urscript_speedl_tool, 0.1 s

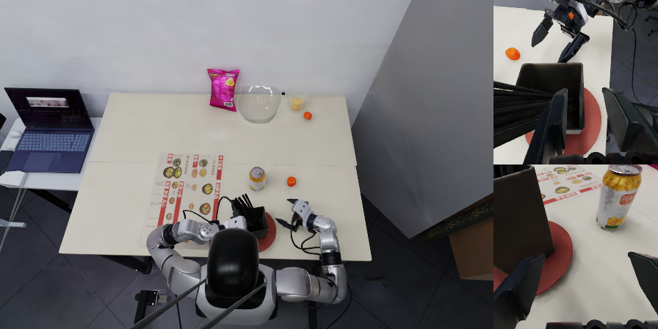R 122 1022 351, -78 41 48, 53 1 85, 83. L 1 945 253, 85 50 16, 18 2 -98, 34. Camera 1116, -1 88 47, 100 2 0

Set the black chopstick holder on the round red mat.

speedl(in_tool([0.000, 0.000, 0.000, 0.00, 0.00, 0.00]), a=5) # right
rq_move(0) # right
speedl(in_tool([0.016, 0.002, -0.032, 0.01, 0.07, -0.02]), a=5) # left
rq_move(149) # left
